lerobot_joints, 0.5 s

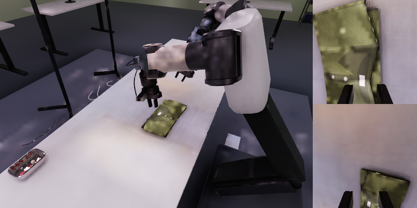R joints -69 -73 79 -144 -34 79 98, 260 -185 156, 34 1 -94, -94 -1 -34, 31. L joints -94 15 -90 -47 93 85 -49, 323 32 74, -30 21 -93, 94 -9 -32, 27. Camera -84 792 755, 36 -70 -61, -89 -46 0
{"right_j1.pos": -68.6, "right_j2.pos": -72.9, "right_j3.pos": 78.6, "right_j4.pos": -144.2, "right_j5.pos": -33.6, "right_j6.pos": 79.0, "right_j7.pos": 97.9, "right_grip.pos": 67, "left_j1.pos": -94.1, "left_j2.pos": 15.2, "left_j3.pos": -89.6, "left_j4.pos": -47.0, "left_j5.pos": 93.3, "left_j6.pos": 84.6, "left_j7.pos": -48.8, "left_grip.pos": 59}

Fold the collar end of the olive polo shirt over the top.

{"right_j1.pos": -68.6, "right_j2.pos": -72.9, "right_j3.pos": 78.6, "right_j4.pos": -144.2, "right_j5.pos": -33.6, "right_j6.pos": 79.0, "right_j7.pos": 97.9, "right_grip.pos": 69, "left_j1.pos": -96.4, "left_j2.pos": 20.6, "left_j3.pos": -88.7, "left_j4.pos": -57.4, "left_j5.pos": 94.2, "left_j6.pos": 86.4, "left_j7.pos": -53.9, "left_grip.pos": 70}
